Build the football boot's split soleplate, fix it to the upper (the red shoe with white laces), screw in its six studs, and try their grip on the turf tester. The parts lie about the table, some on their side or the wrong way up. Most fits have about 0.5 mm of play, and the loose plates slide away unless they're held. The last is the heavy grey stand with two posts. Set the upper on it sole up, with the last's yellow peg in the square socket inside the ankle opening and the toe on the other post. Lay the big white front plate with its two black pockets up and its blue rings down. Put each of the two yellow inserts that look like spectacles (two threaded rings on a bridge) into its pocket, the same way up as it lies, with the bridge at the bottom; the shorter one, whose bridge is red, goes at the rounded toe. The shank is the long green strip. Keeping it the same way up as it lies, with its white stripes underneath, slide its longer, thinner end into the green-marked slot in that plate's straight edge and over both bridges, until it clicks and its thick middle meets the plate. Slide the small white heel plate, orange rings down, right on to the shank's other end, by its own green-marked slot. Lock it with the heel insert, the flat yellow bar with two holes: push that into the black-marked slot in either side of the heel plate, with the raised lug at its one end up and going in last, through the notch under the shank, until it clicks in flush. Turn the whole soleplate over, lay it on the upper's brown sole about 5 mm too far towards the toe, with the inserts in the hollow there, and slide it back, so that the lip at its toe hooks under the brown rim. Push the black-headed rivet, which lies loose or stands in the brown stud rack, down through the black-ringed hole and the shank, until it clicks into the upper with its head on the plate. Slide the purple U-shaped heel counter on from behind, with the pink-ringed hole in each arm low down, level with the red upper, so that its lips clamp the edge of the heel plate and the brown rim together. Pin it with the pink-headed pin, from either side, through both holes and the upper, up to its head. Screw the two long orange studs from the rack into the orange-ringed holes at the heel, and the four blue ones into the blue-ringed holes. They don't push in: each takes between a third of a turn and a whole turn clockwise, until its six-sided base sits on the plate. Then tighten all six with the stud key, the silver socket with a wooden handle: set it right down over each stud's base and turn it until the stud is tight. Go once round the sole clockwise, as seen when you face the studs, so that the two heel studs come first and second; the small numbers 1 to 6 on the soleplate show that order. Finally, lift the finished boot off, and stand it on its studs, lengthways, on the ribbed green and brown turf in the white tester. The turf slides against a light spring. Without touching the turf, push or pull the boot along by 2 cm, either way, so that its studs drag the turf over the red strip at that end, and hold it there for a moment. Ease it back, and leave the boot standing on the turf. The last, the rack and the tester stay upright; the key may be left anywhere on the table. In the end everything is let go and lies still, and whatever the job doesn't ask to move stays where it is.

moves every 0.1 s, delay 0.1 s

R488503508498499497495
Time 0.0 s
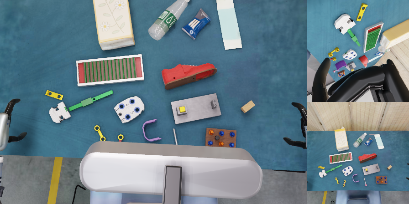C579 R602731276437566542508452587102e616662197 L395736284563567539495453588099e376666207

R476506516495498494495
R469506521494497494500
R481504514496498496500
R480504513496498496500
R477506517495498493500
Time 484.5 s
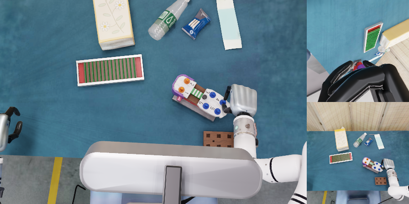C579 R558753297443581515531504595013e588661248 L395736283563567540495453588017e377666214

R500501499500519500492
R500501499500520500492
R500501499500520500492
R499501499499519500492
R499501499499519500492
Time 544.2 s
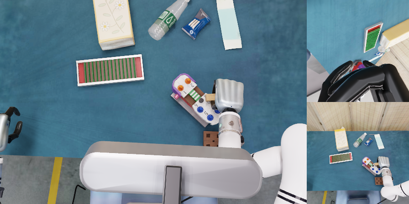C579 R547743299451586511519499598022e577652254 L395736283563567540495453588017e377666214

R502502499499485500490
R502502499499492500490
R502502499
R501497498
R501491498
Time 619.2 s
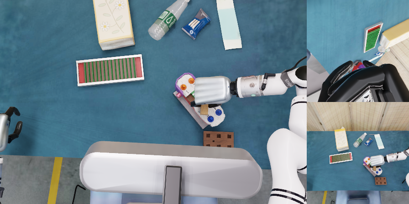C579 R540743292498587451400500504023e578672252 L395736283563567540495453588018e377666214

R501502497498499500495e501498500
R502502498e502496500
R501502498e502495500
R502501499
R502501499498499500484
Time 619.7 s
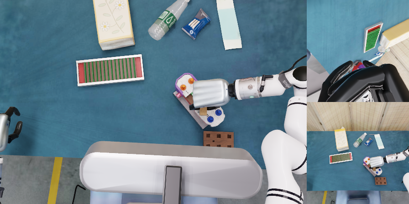C579 R539744290500587451400500500021e576676252 L395736283563567540495453588018e377666214

R501502499498499500484
R501502499498499500484
R501502499
R501502499e502496500
Re502496500
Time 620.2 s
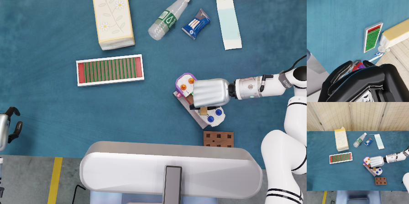C579 R539744290500587450400500500021e576676252 L395736283563567540495453588018e377666214

Re502496500
Re502495500
Re502495500
Re502495500
Re502495500
Re502495500
Re502495500
Re502495500
Re502495500
Re502495500
Re502495500
R501502501498504501490
R501501499500506500490
R501501499501510499490e527437499
R500501499502515498490e533423496
R503501502502521496490e532429490
R504501502501522496490e525448486
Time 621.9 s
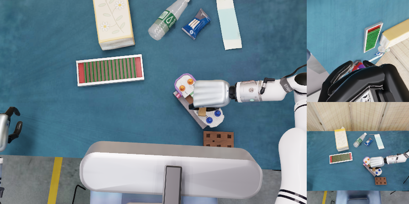C579 R538744289492586450401498512021e583664251 L395736283563567540495453588018e377666214

R505501503500520498490
R505501504500518499490
R505501505501518499490
R505501505501511498490
R506500506500505498490
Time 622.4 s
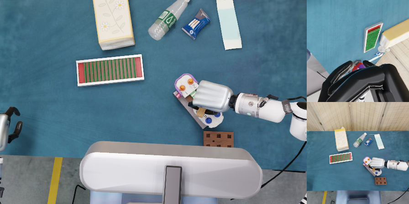C579 R538744289480586454408499539021e592649245 L395736283563567540495453588018e377666214

R505501506
R505501505
R505501505
R505501505
R504501505
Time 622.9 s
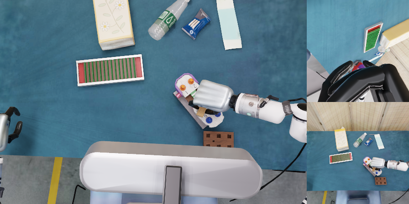C579 R538744289479586454409500541021e592648244 L395736283563567540495453588018e377666214

R504501504
R503501504
R503501504
R503501504
R503501504
R503501504
R503501503
R503501503
R503501503
R503501503
R503502503500507499490
R503502503500513499490
R504502504500511500490
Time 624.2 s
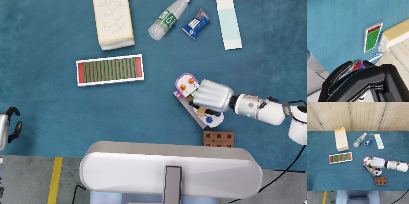C579 R538744289477587456411500546021e593647243 L395736283563567540495453588018e377666214

R505501504500505500490
R504502503
R504502503
R504502503
R504502503
R504502503
R504502503
R504502503
R504502503
R503502503
R503502502
R503502502
R504502502500507499490
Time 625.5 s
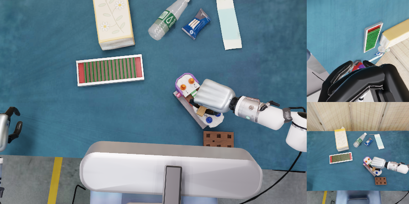C579 R538744289474586457414499551021e595646241 L395736283563567540495453588018e377666214

R504502502500513499490
R504502503499511499490
R505502503499505499490
R505502503
R505502503
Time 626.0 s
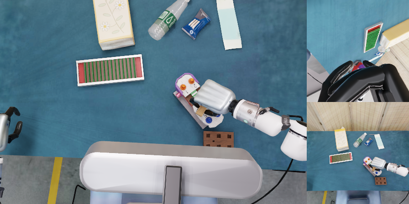C579 R538744289470586460419499559021e598646238 L395736283563567540495453588018e377666214

R504502502
R504502502
R504502502
R504502503
R504502503
R504502502
R504502502
R504502502
R504502502
R505502502500508499490
R505502502500514499490
R505502502498511500490
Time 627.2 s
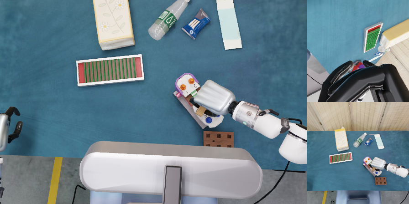C579 R538744289469588463422499563021e599646237 L395736283563567540495453588018e377666214

R505502502498505500490
R504502502
R504502501
R504502501
R504502501
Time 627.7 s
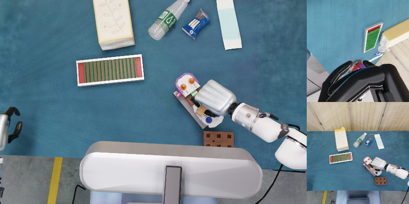C579 R538744290466587464426499567021e602647234 L395736283563567540495453588018e377666214

R504502501
R504502501
R504502501
R504502501
R504502501
R504502501
R504502501
R504502501499507499490
R504503501499513499490
R505502501498512501490
R503503499497507502490
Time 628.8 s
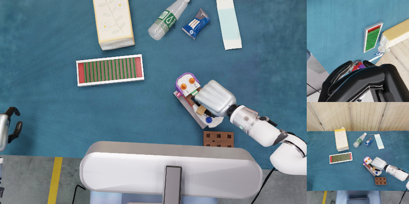C579 R539744290465588468432499573021e604649232 L395736283563567540495453588018e377666214

R502503498
R502503498
R502503498
R502503498
R502503498
R502503498
R502503498
R502503498
R502503498
R502503498
R502503498
R502503499498494500490
R502503499498488500490
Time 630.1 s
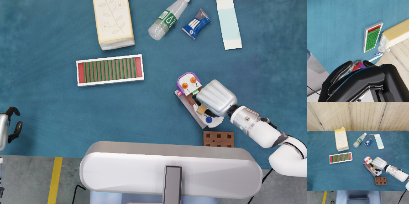C579 R539743290462586468434499575021e604649231 L395736283563567540495453588018e377666214

R502503498501483497490
R501502498502483497490
R501502499501489498490
R499502498501496499490
R499497498
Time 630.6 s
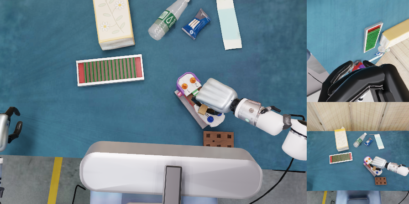C579 R539744290470587460420500560021e599646237 L395736283563567540495453588018e377666214

R500491499
R499483499
R497477500
R510477504501503501490
R522479507501506501490
